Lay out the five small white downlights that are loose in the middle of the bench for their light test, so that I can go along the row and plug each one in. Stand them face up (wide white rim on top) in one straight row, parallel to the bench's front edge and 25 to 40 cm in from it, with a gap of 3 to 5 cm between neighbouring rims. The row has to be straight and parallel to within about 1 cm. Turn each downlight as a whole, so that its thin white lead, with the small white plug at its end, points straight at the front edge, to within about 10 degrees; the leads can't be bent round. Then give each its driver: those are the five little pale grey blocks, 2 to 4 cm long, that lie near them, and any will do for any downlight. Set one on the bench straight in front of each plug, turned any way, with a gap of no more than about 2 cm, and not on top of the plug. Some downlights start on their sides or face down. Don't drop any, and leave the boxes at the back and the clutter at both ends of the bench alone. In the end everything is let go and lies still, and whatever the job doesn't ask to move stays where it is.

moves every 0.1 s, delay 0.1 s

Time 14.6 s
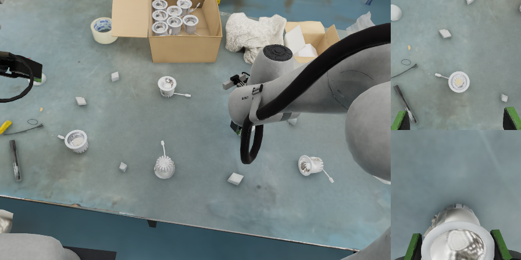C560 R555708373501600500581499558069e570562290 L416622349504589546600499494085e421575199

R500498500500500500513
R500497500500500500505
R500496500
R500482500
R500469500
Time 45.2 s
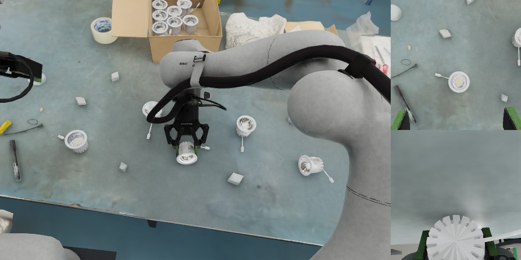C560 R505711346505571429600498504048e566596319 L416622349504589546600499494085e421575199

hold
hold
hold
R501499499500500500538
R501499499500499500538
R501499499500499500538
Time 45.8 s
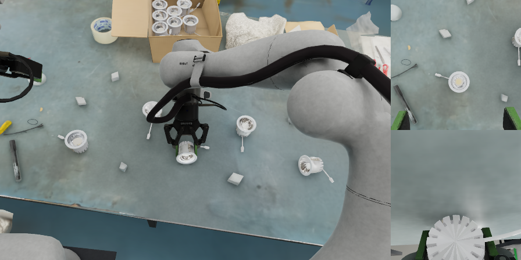C560 R505712346504571430600498504052e566596319 L416622349504589546600499494085e421575199

R501499499500499500530
R501497499500500500521
R501496499500500500512
R501485499
R501474499
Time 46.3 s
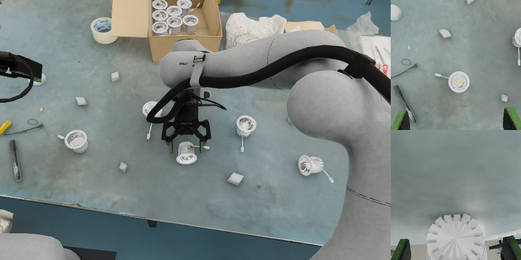C560 R505711346505571430600498504086e566596319 L416622349504589546600499494085e421575199

R501461498
R501452496
R501446494
R502445492
R503459491497501501500
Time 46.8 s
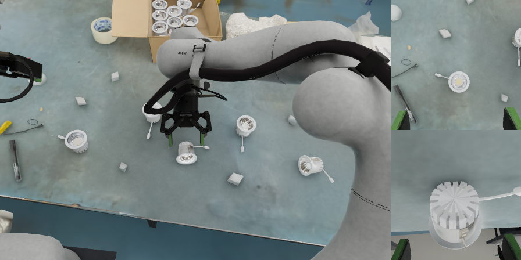C560 R505701349506573432600497505086e566590316 L416622349504589546600499494085e421575199

R503473490497501501500
R503486489496501501500
R502492488496502501500
R501494489495502501500
R501493490496502501500
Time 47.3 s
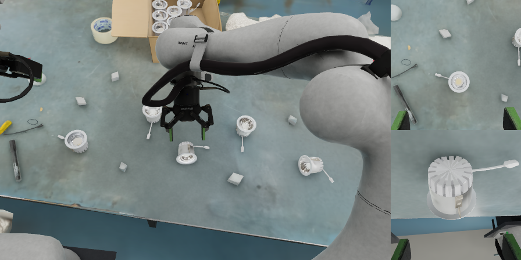C560 R505694348506573432600497506086e566586313 L416622349504589546600499494085e421575199

R501493493497501501500
R500494495
R500496497
R500497499
hold
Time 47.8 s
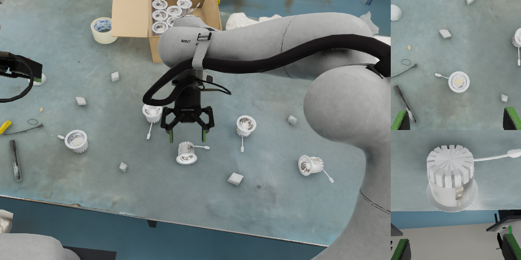C560 R505692346504571430600498504086e568586313 L416622349504589546600499494085e421575199

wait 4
R502500501e500499499
R506497504502501499500e501494496
R514493508505501497500e501486490
R524487513509503495500e503475482
R535480517513504493500e503465472
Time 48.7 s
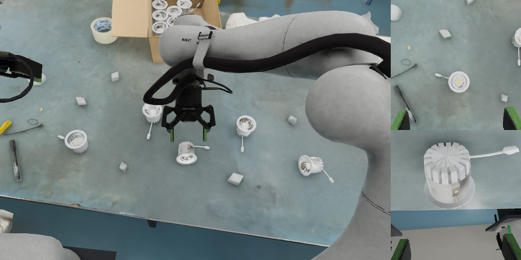C560 R507691347505572431600497504086e568583311 L416622349504589546600499494085e421575199

R544474521516505492500e504456462
R552468523520507491500e504449452
R559462523523508490500e504445441
R566455521525510490500e505443431
R572448517526511490500e504444420
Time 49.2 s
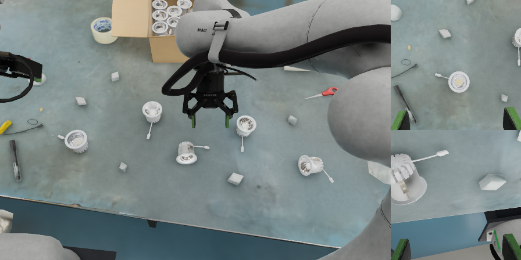C560 R524680355509582444599486495086e569570299 L416622349504589546600499494085e421575199

R577442512528512491500e504447410
R579438506529514492500e504453401
R580435498530515493500e503460393
R578435490531515495500e503470387
R574436482531515497500e502481383
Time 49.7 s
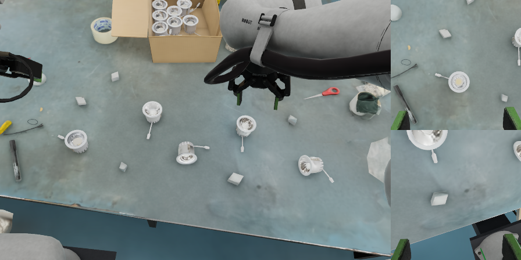C560 R554657359513594470593477472086e570554269 L416622349504589546600499494085e421575199

R570439476531515499500e501492381
R566444470531515501500e500504382
R560450467531514502500e500515385
R552457465530513503500e499525390
R544464465529511505500e499534397
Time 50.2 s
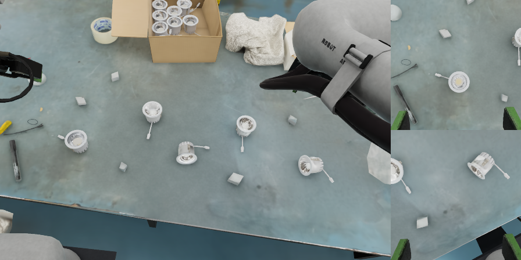C560 R580634349513599501584490447086e569551230 L416622349504589546600499494085e421575199

R537470467528510505500e499541405
R530476470527508506500e499545415
R524481473525507506500e499547425
R518485478522506506500e499547436
R513488483520504505500e499544448
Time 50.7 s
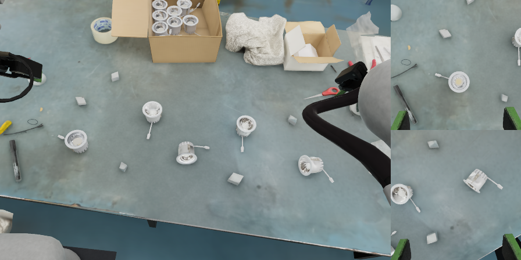C560 R593623336509595530576513436086e568564199 L416622349504589546600499494085e421575199

R509490488517503504500e499538459
R507492493514502503500e499530470
R505494498510502502500e499520481
R504495503507501501500e499510491
R504495506505501500500
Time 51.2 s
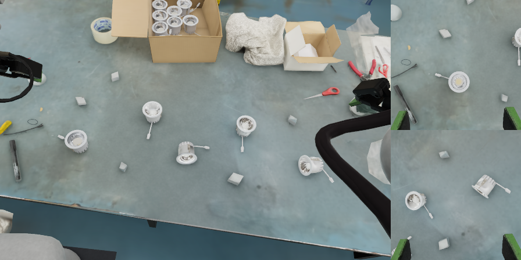C560 R595621329506589544572527436086e567577184 L416622349504589546600499494085e421575199

R504495508503500499500
R505495508
R505495509
R505496507
R504498506
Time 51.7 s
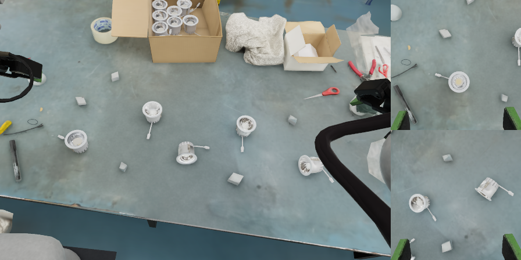C560 R595620330506588547572529437086e567579183 L416622349504589546600499494085e421575199

R503499504
R502499503
R502499502
R501498501
R501498500
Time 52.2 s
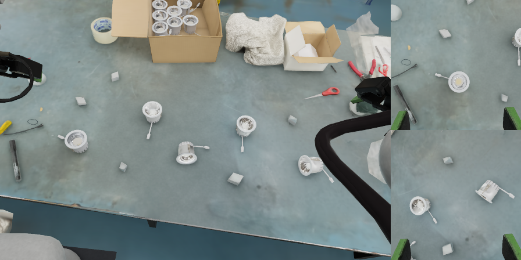C560 R596621331506588547572529437086e567578184 L416622349504589546600499494085e421575199

R501498500
hold
hold
hold
hold
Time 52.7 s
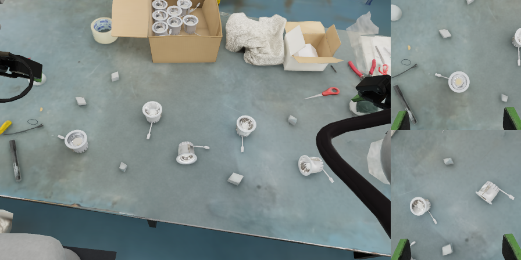C560 R596620331507588547572529437086e567577184 L417622349504589546600499494085e420575200

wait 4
L501501500e499499501
L502503502499499500500e497497503
L505506504498499500500e493494506
L509510506496497501500e489489510
L513514509495496501500e484484516
L517517512494495503500e480480522
L520520516494495504500e478476528
L524521519494494504500e477472534
L528523522494494505500e477469540
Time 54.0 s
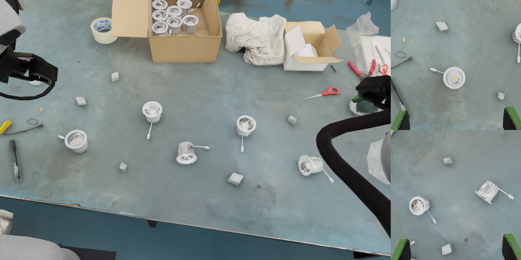C560 R596620331507588547572528437086e567577184 L422628350501592540600500498085e415571204

L531526523494493506500e478467546
L536528524495494507500e481467552
L541530524496494508500e485467556
L545532523497494508500e489468560
L549534521499495509500e494470562
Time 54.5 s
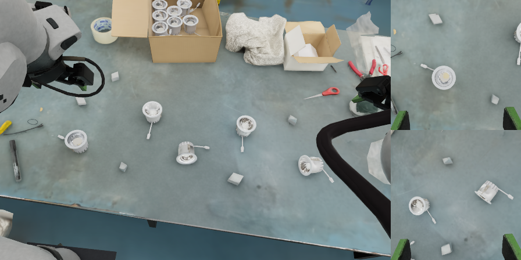C560 R596620331507588547573528437086e567577184 L434638355491594533600508505085e408562218

L553535519501495509500e500472564
L557537516502496509500e506475565
L561538513504497508500e513478565
L564540510505499508500e519481565
L566541506506500507500e525484563
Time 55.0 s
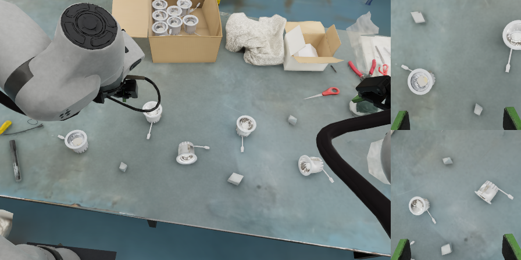C560 R596620331507588547573528437086e567577184 L454651357480592534598518509085e408553238

L567542501507501506500e530488560
L567543496508502504500e535491555
L566544492508502503500e539494550
L564544487509503502500e542498545
L561543484509504501500e543500540
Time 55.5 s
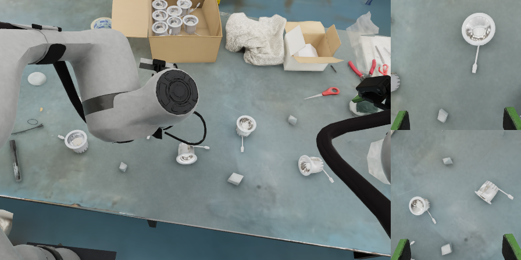C560 R596620331507588547573528437086e567577184 L478667353475587542597524509085e418549257

L558542481508505500500e544503535
L554541479507505499500e543505529
L549538478507505498500e542506524
L543536478506505498500e539507520
L538533478505504497500e535507516
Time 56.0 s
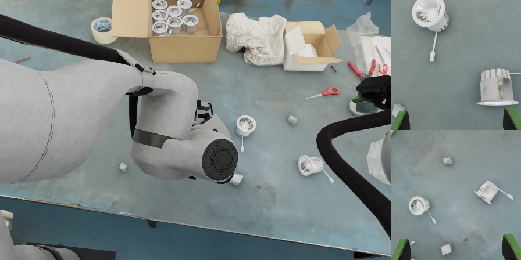C560 R596620331507588547573528437086e567577184 L497681342477582552597524505085e432550267

L532529480504504497500e531507512
L527524483503503497500e525507509
L521518487503503497500e520506507
L515512492502502498500e514504504
L509507498e508502503
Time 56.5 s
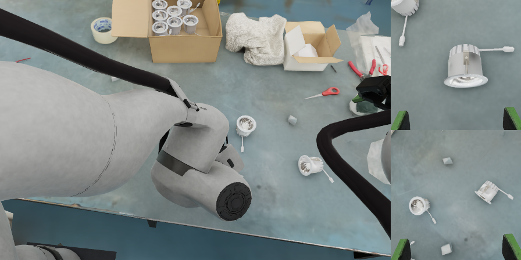C560 R596620331507588547573528437086e567577184 L507690334481581556598522501085e442552270

L505503502
L502501504
L502501503
L502501502
L502502501
